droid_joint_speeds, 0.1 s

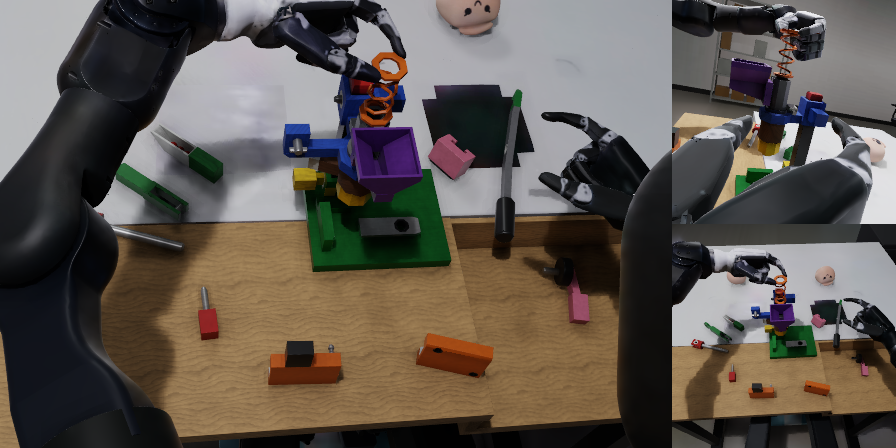R joints -27 -40 29 -1 51 -5 -1, 485 -159 230, 16 98 15, 96 -19 22, 64, tips -3 85 171, -6 165 185, -16 93 120, -33 96 122, -55 97 120. L joints -79 34 -52 44 -52 -1 -54, 515 34 324, -65 -71 -29, 73 -68 4, 30, tips 0 109 159, 0 163 168, 8 104 106, 27 105 107, 46 109 110. Camera 3 195 849, 53 -16 -83, -9 -99 13

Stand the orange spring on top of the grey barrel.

[0.00, 0.00, 0.00, 0.00, 0.00, 0.00, 0.00, 0.21, 0.000, 0.000, 0.000, 0.000, 0.000, 0.000, 0.000, 0.000, 0.000, 0.000, 0.000, 0.000, 0.000, 0.000, 0.000, 0.04, 0.03, 0.00, -0.17, -0.01, 0.05, 0.08, 1.00, 0.000, 0.000, 0.000, 0.000, 0.000, 0.000, 0.000, 0.000, 0.000, 0.000, 0.000, 0.000, 0.000, 0.000, 0.000]
